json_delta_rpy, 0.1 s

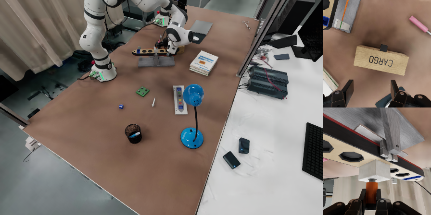R 289 -182 181, -84 20 -51, -24 -97 1, 20. L 358 108 281, 0 0 -100, -77 64 0, 64. Camera 856 -1152 849, -28 52 -81, 88 47 -1

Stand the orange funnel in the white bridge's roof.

{"right": {"grip": 0.00}}
